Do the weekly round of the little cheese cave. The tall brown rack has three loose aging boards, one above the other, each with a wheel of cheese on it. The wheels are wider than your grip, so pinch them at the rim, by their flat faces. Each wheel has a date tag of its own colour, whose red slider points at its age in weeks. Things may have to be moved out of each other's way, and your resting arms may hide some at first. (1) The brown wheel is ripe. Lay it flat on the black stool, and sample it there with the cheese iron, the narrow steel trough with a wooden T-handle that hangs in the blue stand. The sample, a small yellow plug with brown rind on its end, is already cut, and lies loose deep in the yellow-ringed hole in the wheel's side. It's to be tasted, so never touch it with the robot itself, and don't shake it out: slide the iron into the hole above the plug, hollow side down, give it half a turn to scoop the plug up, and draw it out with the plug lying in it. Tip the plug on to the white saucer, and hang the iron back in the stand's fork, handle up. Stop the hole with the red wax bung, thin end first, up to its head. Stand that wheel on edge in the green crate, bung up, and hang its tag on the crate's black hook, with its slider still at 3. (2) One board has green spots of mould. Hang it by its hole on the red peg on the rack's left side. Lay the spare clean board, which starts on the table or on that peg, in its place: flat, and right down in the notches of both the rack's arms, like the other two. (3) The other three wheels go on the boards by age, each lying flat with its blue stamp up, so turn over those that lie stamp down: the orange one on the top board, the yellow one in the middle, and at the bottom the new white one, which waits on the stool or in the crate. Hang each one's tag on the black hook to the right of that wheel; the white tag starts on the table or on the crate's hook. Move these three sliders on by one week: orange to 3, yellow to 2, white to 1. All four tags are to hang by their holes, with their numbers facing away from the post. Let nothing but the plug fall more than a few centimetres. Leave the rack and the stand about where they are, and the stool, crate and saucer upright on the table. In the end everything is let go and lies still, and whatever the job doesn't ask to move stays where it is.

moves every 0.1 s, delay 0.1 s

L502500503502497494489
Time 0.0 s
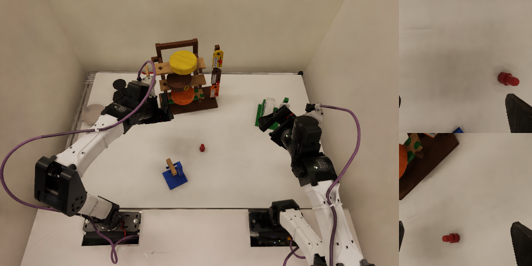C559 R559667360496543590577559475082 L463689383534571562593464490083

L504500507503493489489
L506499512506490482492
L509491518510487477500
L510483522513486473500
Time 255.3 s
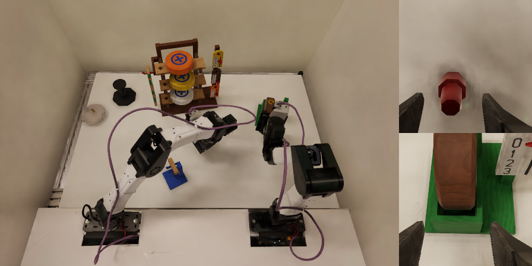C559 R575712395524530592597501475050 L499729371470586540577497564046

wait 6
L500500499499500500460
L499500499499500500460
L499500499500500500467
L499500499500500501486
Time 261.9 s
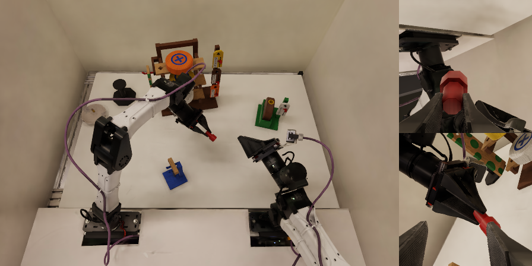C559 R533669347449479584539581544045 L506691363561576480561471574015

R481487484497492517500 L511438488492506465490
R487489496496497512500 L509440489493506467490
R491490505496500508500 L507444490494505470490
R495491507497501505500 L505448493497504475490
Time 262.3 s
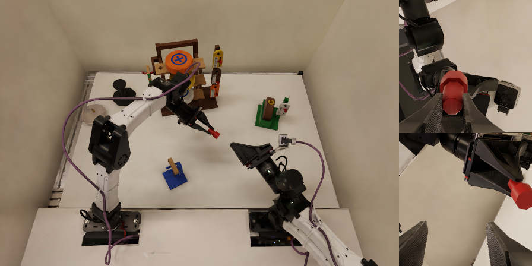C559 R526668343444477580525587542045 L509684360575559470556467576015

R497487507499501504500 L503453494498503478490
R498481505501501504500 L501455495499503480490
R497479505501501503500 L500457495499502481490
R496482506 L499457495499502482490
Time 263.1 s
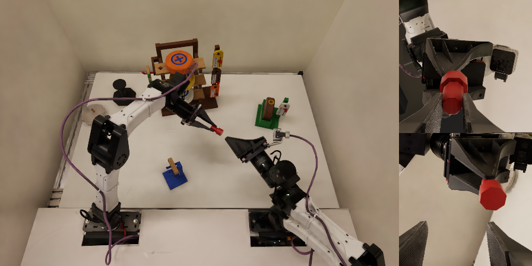C559 R523667347445483582527589536045 L511679359582546465552466578015

R501487499502500503500 L497464496502502487490
R501487499502500503500 L497465496503502488490
R500488499502499503500 L497465497503502488490
R500489499502499502500 L497468497503502489490
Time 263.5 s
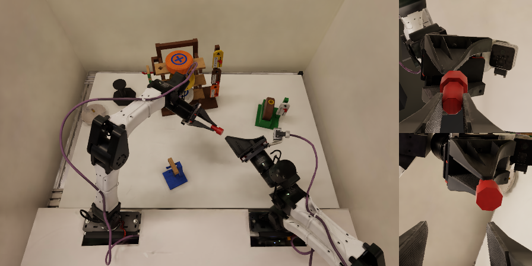C559 R523666348446483582527589536045 L511677359583544465551465578015

R500493499 L498475497502502491490
R500495499 L500485498501502494490
R500498499 L501493499500501497490
L502498501
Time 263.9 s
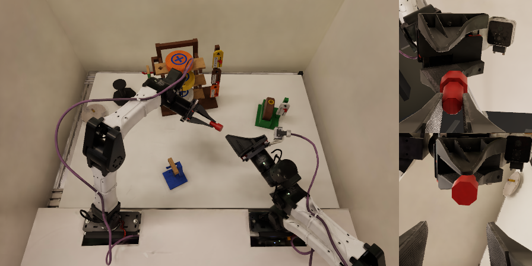C559 R523665348446481582525589537045 L510670358586538465549460577015

L501500501
L501501501
L501502501
L501502501
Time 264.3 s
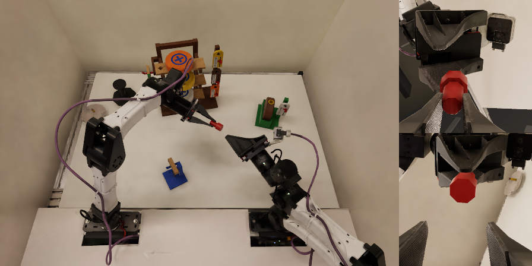C559 R523664347445481581525589538045 L510669358586536465549459577015

L501502501
L501502501
L501503501
L500503500
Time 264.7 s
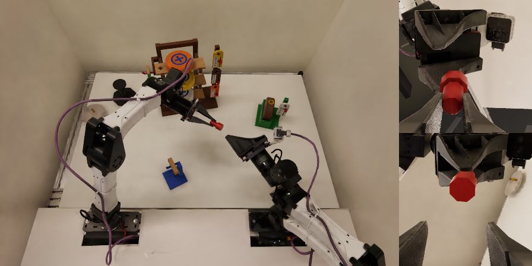C559 R523664347445481581525589538045 L511669358586536465549458577015

L500503500
L500503500
L500503500
L500503500
L500503500
L500503500
L500503500
R496500504499500499500 L500503500
R493499509498500498500 L500503500
R489498514496500497500 L500503500
R487496516495500497500 L500503500
R490495511497500498500 L500502500
R492495509498500499500 L500502500
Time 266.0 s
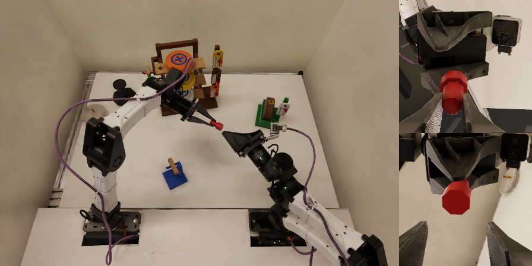C559 R520664351444486582527590534045 L511669359586537465549458577015

R494497508498500499500
R494497509
R494497509498500499500
R493498507
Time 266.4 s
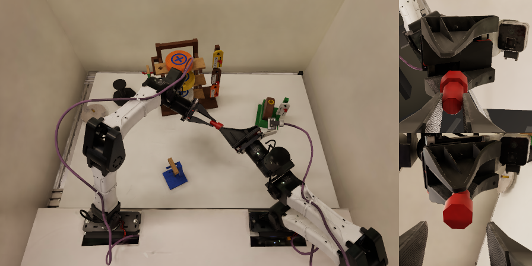C559 R519664354444489582529590532045 L511669359586537465549458577015

R493496507499500499500
R493496507
R495496506499500499500
R497497504
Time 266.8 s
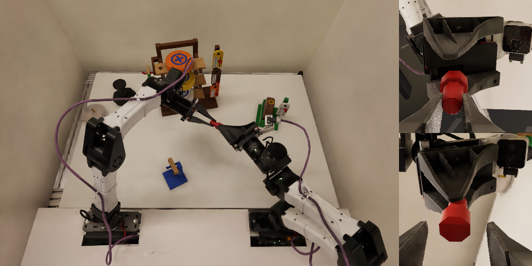C559 R517664356444491582530591530045 L511669359586537465549458577015

R499497502
R499497500
hold
R498499499
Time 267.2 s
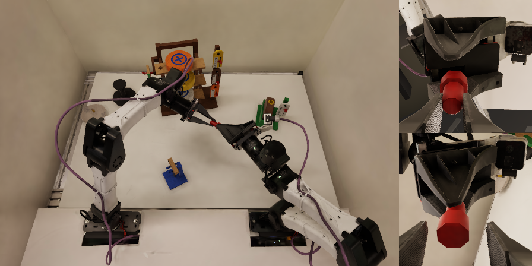C559 R516664357444492582530591529045 L511669359586537465549458577015

hold
R500502501
R500503501
R500503500
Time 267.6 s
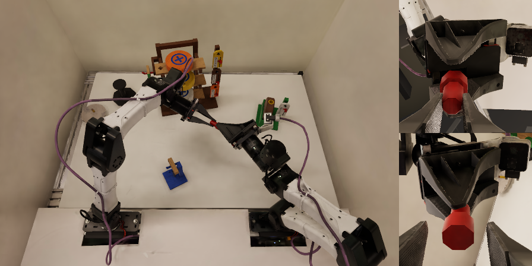C559 R516663357444491582530591530045 L511669359586537465549458577015

R500503500
R500503500
hold
hold
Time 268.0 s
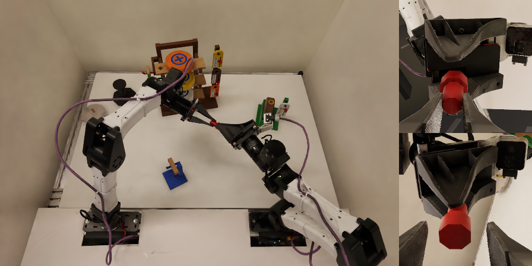C559 R516664357444493582531591529045 L511669359586537465549458577015

hold
R500500500500500500460
R500500500500500500460
R500500500500500500470
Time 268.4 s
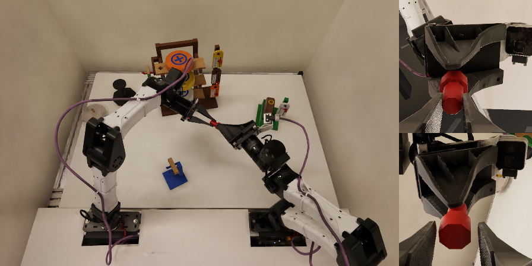C559 R516664357444493582531591529027 L511669359586537465549458577015

R500500500500500500479
R500500500500500500479
R500500500500500500479
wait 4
L500500500499500500532
L500500500499500500532
L500500500500500500528
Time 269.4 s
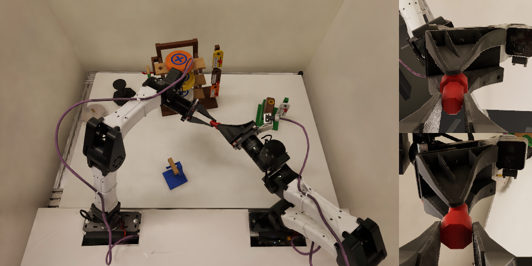C559 R516664357444493582531591529022 L511670359586537465549459577031

hold
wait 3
L498497501
L495496502500499499500
L494496502
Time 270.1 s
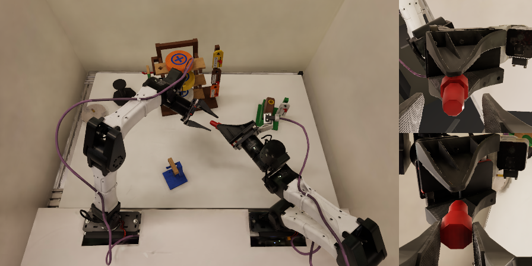C559 R516664357444493582531591529022 L511670359586537465549459577046

L495496502
L495496502
L496496501
L497495501
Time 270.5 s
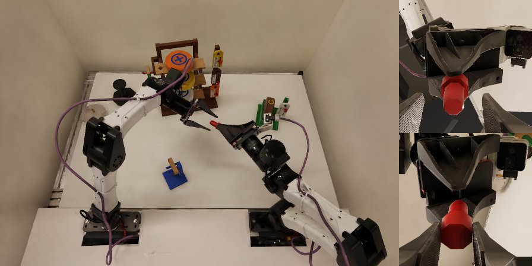C559 R516664357444493582531591529022 L510670359586537465549460578046

L497495500
L497495500
L498495500
L498495499
L499496498
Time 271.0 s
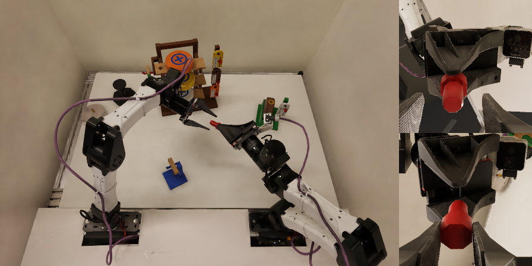C559 R516664357444493582531591529022 L509670360586537466548460578046

L500496498
L500496498
L500497499
L500497499
L500497499
L500497499
L500497499
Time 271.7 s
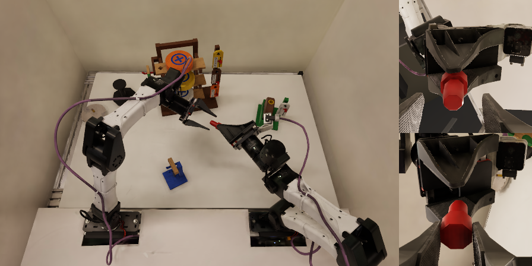C559 R516664357444493582531591529022 L509670359586537465548460578046

hold
hold
hold
hold
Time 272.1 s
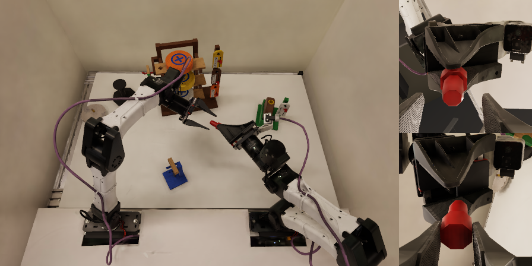C559 R516664357444493582531591529022 L509669359587537466548459578046

hold
L494498503501498500500
L488495505501496500500
R506502506497502497490 L480492508502494500500
R512505512494503494490 L475489511503492499500
R521508521489506490490 L478490515507492502514
R527514526485507486490 L482493517511493506514
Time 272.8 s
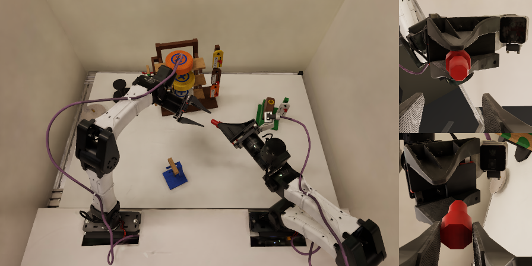C559 R518663359446495584533591526022 L503666361589536471543457580048

R529522527481506483490 L492499520516494511510
R529529527479505481490 L498502523520495515500
R529534525477505480490 L502505524523495518500
R528535523476504480490 L504511526523496520500
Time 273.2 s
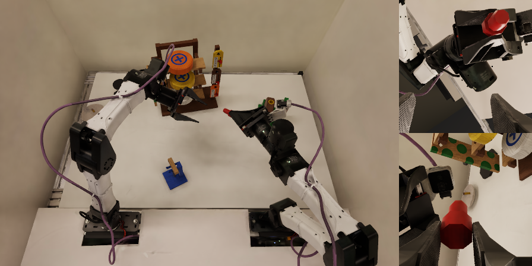C559 R529663370457513589545589509022 L500662366588544482541447574060

R529532522477504480490 L507519526521496522500
R531530522477505480490 L508525527520496524500
R533530521477505480490 L508527527520495524500
R534530520477505481490 L506526528521495524500
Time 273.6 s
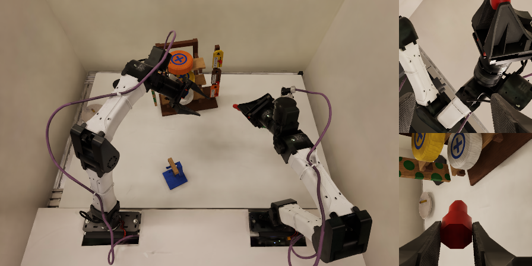C559 R538668380468537587558580487022 L502660371582558496548437562060

R536530520477506481490 L504523530522494523500
R537529520477507480490 L504521532523494523500
R538528520477508480490 L504521533523494523500
R540527519478508480490 L504520533523494523500
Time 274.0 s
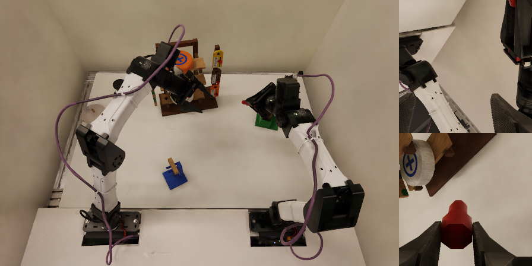C559 R548673389480558579568567468022 L504662376571569511557434549060

R542527518477509480490 L504520534524494523500
R544527517477509479490 L503519534524494524500
R543526517476510479490 L502517535525494523500
R544526515476510479490 L502515535525494523500
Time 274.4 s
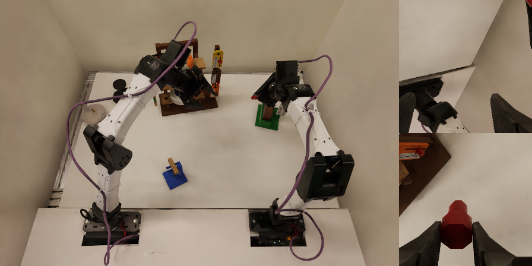C559 R558677400497573569573548452022 L507663382560575528567434535060

R544525512476510479490 L501515535525493523500
R545525510475510480490 L502512537526493522500
R543526507477509482490 L502511538527493522500
R542529505478509484490 L503508540528493521500
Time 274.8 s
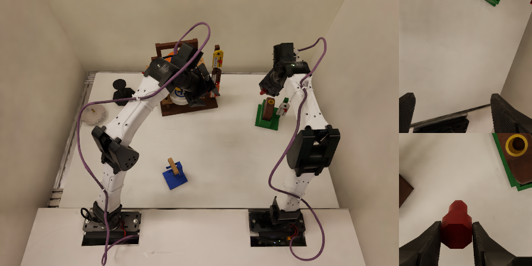C559 R568681410514582555574528439022 L508665386546577543578441523060

R536532498480507488490 L504504543530493520500
R530531495483506492490 L505503543531493519500
R521523489487503494490 L506503543531493519500
R515513487491502495490 L505505542530492520500
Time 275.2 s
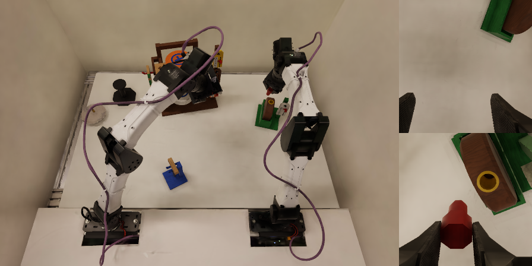C559 R576689415524587542571513431022 L510666391534572560586451510060

R510506487494501496490 L504498541531492518500
R509504489495501496490 L504495541532492518500
R508504489495501497490 L504497539531492518500
R508504489495501497490 L504490537532492517500
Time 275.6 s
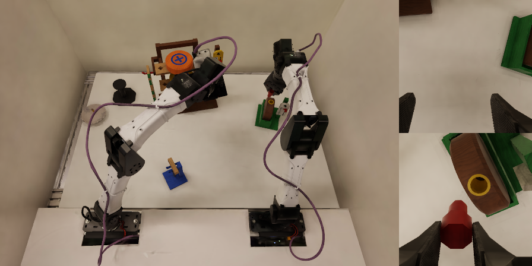C559 R577690415525588540571511431022 L512670398523562575594465500060

R507504490495500497490 L505485537533492516500
R506503492496500498490 L504484535533491515500
R504502494 L503482534533491515500
R502501497 L503482532532491514500
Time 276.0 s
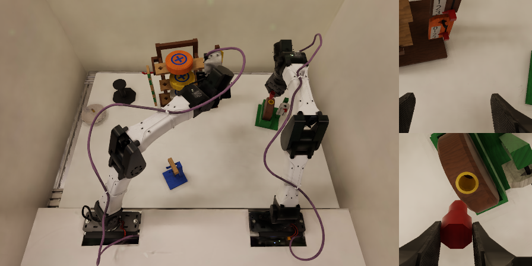C559 R579691412527589537571507430022 L514671405515545588598481492060

L503481530531491514500
L504484528531491513500
L505489527529491513500
L505496525528491514500
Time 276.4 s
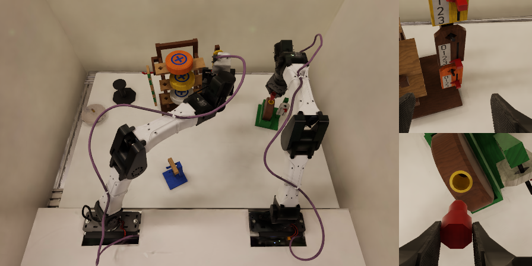C559 R579691412528589536571506430022 L516666411511522597599497489060

L504498526525490511500
L501496524522490508500
L499494521518490504500
L498491514514491501500
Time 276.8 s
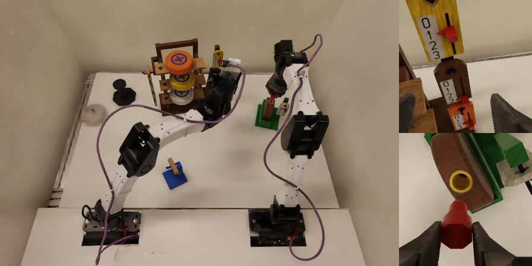C559 R579691412528589536571506430022 L520667418508502600599513492060

L495487513511492497500
L493485513509492494500
L492487514508492493500
L492493515506492493500
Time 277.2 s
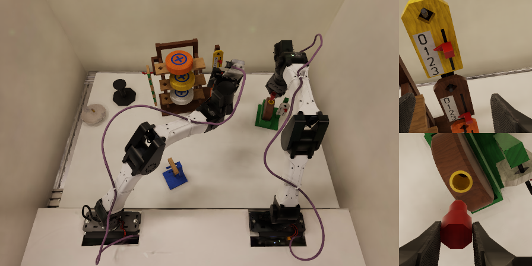C559 R579691412528589536571506430022 L521665420507494600599516494060

L491500516505492494500
L492503515503492495500
L493503511503493495500
L493502508502493495500
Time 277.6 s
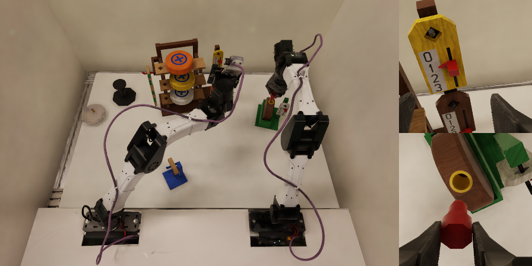C559 R579691412528589536571506430022 L520663423505491599599514496060

L493503506502493496500
L493502505502493496500
L493503505502494496500
L494504505502494496500
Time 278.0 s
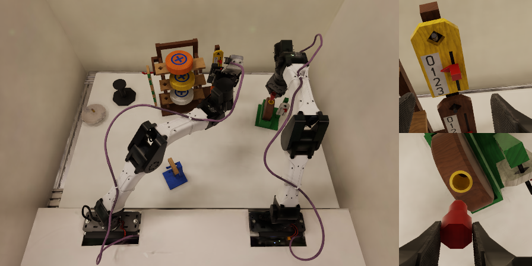C559 R579691412528589536571506430022 L520663424504490599599513497060

L495504505502495496500
L496503504501496497500
L497500502501498498500
L498497500
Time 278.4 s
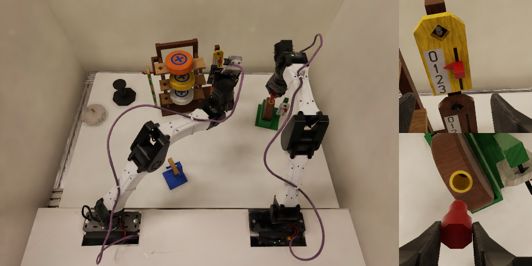C559 R579691412528589536571506430022 L519665425499490599599511502060

L499496499
L500497499
L501498499
hold
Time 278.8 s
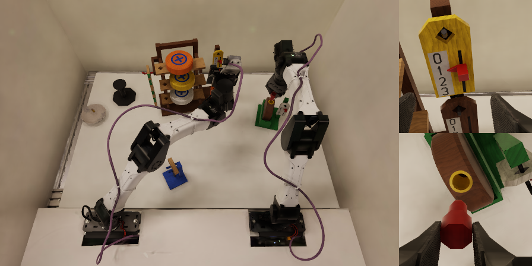C559 R579691412528589536571506430022 L518664425498489599599510503060

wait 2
R502504503
R504507506500501500490
R506510508499502500490
R506512507
R506513505
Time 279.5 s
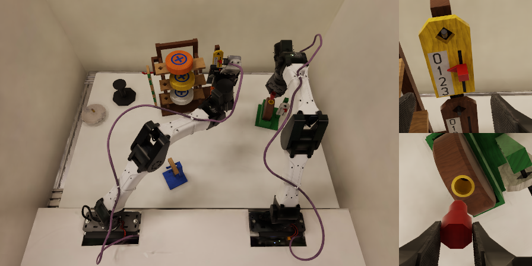C559 R580692413528589536571506430022 L518664425498489599599510503060

R504510502498501500490
R503509502
R503513501497501500490
R503512501497501500490
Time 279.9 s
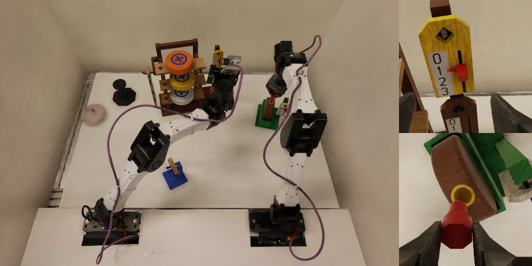C559 R581694414528589535570505429022 L518664425498489599599510503060

R503509500
R502505500
R502501500
R502500500
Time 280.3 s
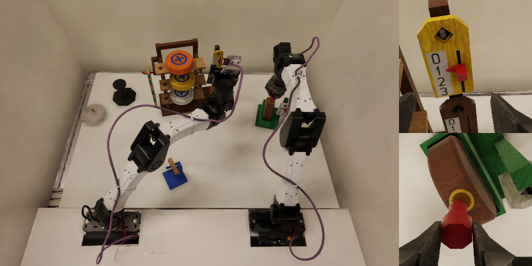C559 R581697414528590533570504429022 L519664425499489599599510503060

R502500499
R502502498
R502503498
R501503498
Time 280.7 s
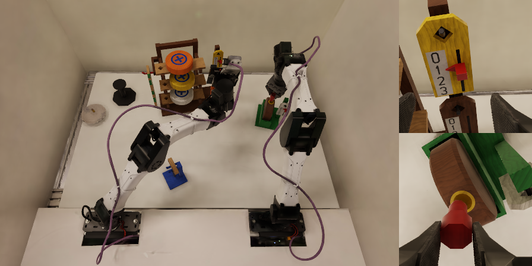C559 R581696415528590533570504429022 L519664425499489599599510503060

R500503498
R500502498
R500501498
R500500498
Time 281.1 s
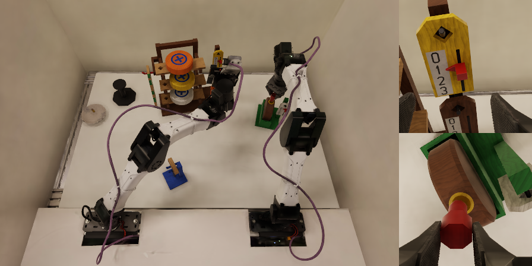C559 R582697415528590533570504429022 L519664425499489599599510503060

R499500498
hold
hold
hold
hold
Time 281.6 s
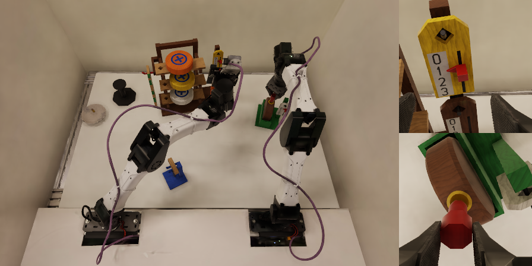C559 R581697414528590532570503428022 L518664425499489599599510503060

hold
R500502500
R500504500499500500490
R500506500
R500507500
R499509499498499500490
R499511499497499500490
R499514499497499500490
R499516499496499500490
R499516499496499500490
R499516500496499500490
R500516500496500500490
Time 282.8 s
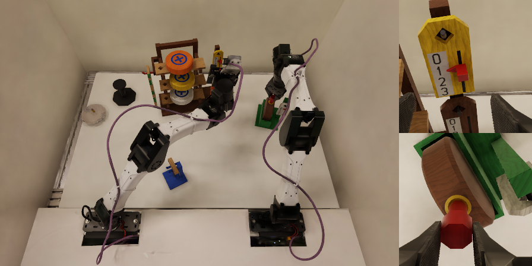C559 R581700414528591530570502428022 L518664425499489599599510503060

R500514500497500500490
R500512500497500500490
R500510500
R500508500
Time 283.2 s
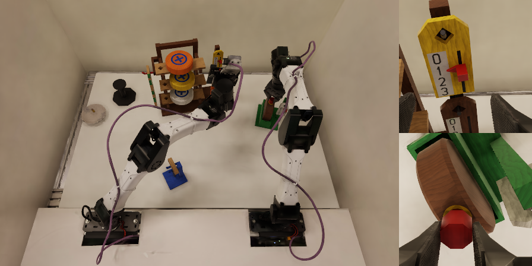C559 R581704414528592527570499428023 L518664425499489599599510503060

R500506500
R500504500
R500504500
R499504500
R499504500
R500504500
R500504500
R500504500
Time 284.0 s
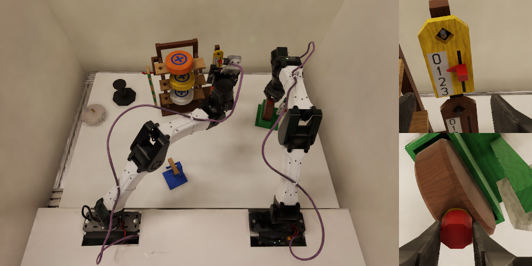C559 R581705414528592526570499428023 L518664425499489599599510503060

R500503500
R500503500
R500503498
R500500500500500500490
